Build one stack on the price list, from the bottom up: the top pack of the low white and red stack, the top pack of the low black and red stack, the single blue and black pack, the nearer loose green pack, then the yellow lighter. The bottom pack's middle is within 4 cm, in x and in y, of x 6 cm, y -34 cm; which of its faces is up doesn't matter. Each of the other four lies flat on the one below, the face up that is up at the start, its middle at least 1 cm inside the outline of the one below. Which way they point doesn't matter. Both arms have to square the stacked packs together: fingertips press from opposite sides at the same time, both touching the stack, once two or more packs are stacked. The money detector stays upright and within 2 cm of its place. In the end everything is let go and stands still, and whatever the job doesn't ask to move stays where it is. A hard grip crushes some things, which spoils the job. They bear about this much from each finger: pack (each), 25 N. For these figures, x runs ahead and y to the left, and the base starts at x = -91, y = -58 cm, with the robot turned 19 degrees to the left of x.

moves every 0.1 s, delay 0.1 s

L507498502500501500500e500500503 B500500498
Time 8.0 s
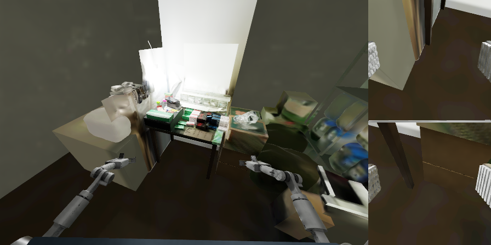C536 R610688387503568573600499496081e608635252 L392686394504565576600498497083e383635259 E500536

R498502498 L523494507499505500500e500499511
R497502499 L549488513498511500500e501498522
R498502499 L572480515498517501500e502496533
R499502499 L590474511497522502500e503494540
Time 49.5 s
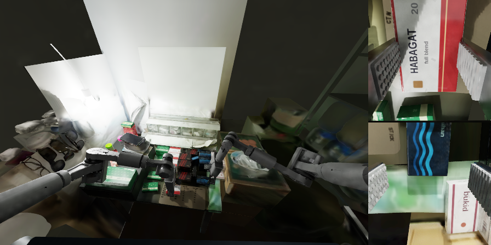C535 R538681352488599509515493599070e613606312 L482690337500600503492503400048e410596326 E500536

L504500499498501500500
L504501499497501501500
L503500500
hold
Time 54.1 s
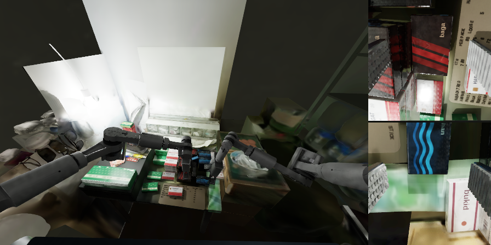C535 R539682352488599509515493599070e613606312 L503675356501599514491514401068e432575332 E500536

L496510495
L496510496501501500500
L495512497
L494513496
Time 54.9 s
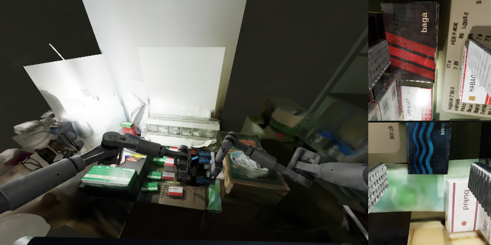C535 R539681352488599509515493599070e613606312 L499685353501599515490515402068e429580331 E500536

L498513501
L498511501
L499509501501500501500
L500506500
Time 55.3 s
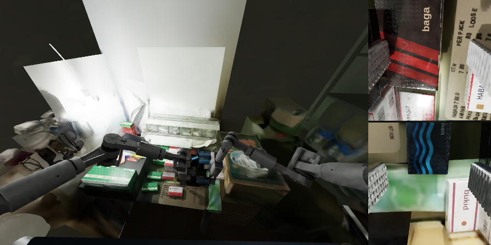C535 R539681352488599509515493599070e613606312 L498690354502599517489517402068e429581330 E500536

L501504500
L500502496
L499501491
L499501491
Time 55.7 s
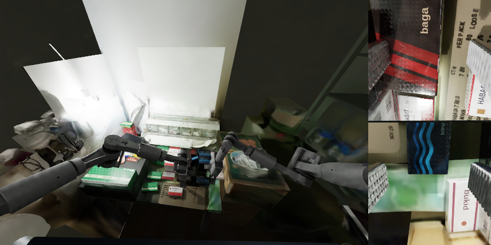C535 R539681352488599509515493599070e613606312 L499691352502599517489517402068e430582329 E500536

L499501491e498495503
L499500495e499494504
L499499498
L500494499
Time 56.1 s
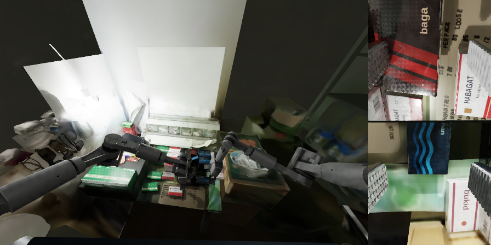C535 R539681352488599509515493599070e613606312 L498691349502599517489517402068e430581330 E500536

L500489500
L500492501
L501492504499501499500
L501489506
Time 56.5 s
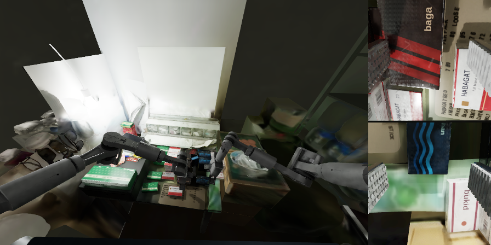C535 R539681352488599509515493599070e613606312 L498688349502599515489516402068e429579331 E500536

L501488508498500500500
L501488508
L501491506
L501497503
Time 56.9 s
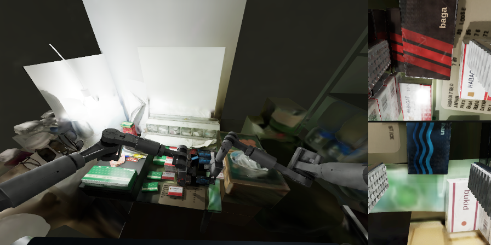C535 R539681352488599509515493599070e613606312 L498683352502599514489514402068e429576333 E500536

Le503495501
Le503496501
hold
hold
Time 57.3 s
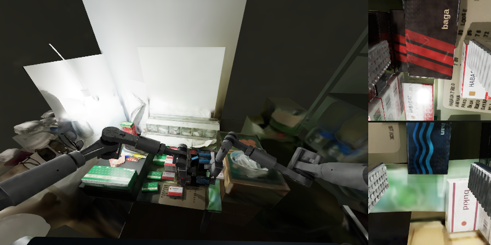C535 R539681352488599509515493599070e613606312 L499683353502599514488514402068e429575333 E500536

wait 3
L500506500
L500512499499500501500
L499513500
L500513500
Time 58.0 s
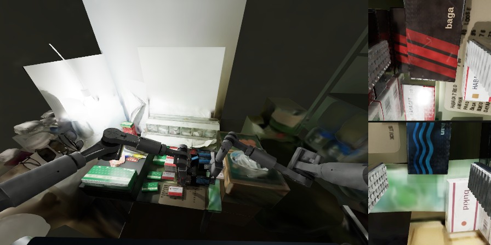C535 R539681352488599509515493599070e613606312 L499686353501599513489514402068e430577332 E500536

L500514500
L500511500
L500507500
L500504500500500500495
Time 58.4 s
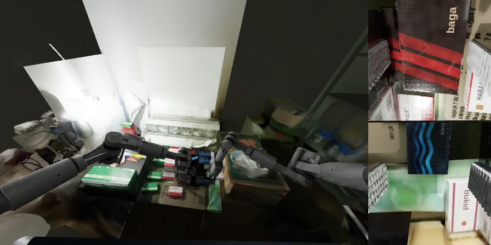C535 R539681352488599509515493599070e613606312 L499690354501599513489513402068e432579330 E500536

L500501500500500500495
L500500500500500500495
L500500500500500500492
L500500500500500500492
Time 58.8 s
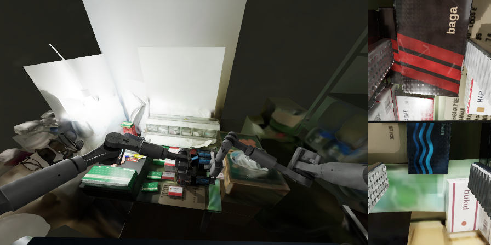C535 R539681352488599509515493599070e613606312 L499691354501599513489513402061e432580330 E500536

L500500500500500500492
L500500500500500500492
L500500500500500500494
L500501499500500500495
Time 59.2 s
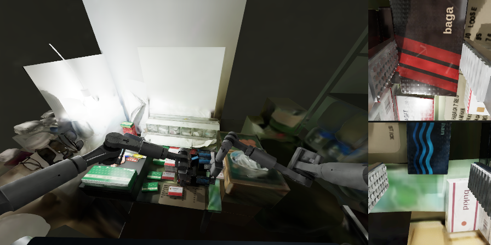C535 R539681352488599509515493599070e613606312 L499691354501599513489513402049e432580330 E500536

hold
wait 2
L500494499
L500488498
L500489499
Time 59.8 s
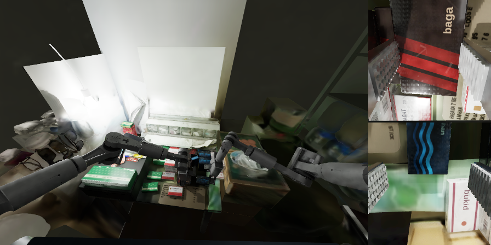C535 R539681352488599509515493599070e613606312 L498689352501599513488513402049e431579331 E500536

L496491498
L492492495
L490492495500499500500e489489508
L490492495e490489508
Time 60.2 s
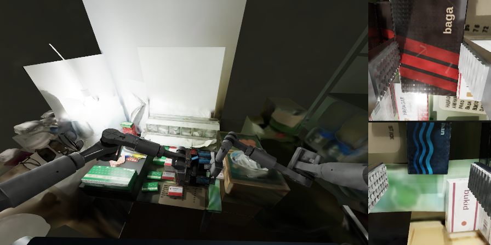C535 R539681352488599509515493599070e613606312 L496685350501599513489513401049e428576333 E500536

L492494499
L494498498
L494501498
L494502498
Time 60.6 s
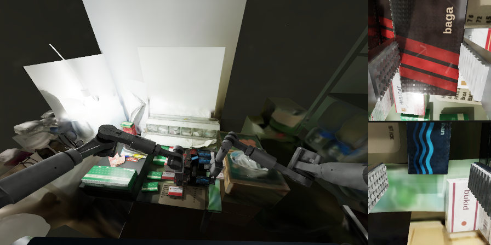C535 R539681352488599509515493599070e613606312 L493683350501599513489513401049e425574335 E500536

L494501498500499500500
L495501498
L496501498
L496502498
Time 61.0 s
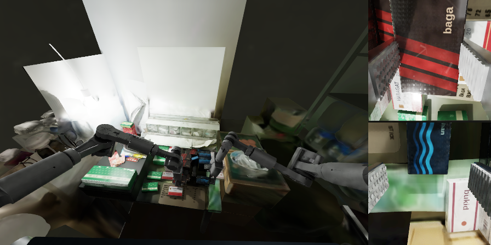C535 R539681352488599509515493599070e613606312 L491684349501599513490513401049e422574336 E500536

L496502499
L496501499
L496501498
L496501498
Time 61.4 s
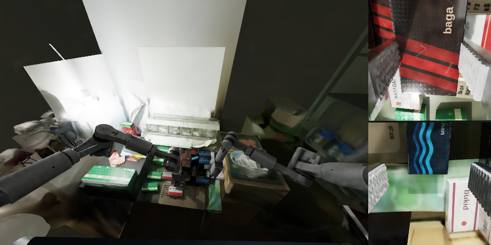C535 R539681352488599509515493599070e613606312 L489684348501599513490513401049e421574336 E500536

L496501499
L496501499
L496501498500499500500
L496501498
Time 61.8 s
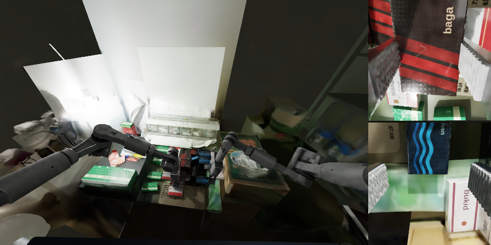C535 R539681352488599509515493599070e613606312 L488685348501599513490513401049e419574336 E500536

L496501499
L498501500
hold
hold
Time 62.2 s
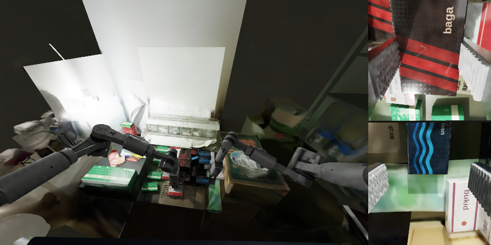C535 R539681352488599509515493599070e612607312 L487685347501599513491513401049e418575336 E500536

hold
R496506501 L499500495
R494511502 L499501489
R493512501500501501500 L499501488
R494509501 L499501491
R495510500 L499503491
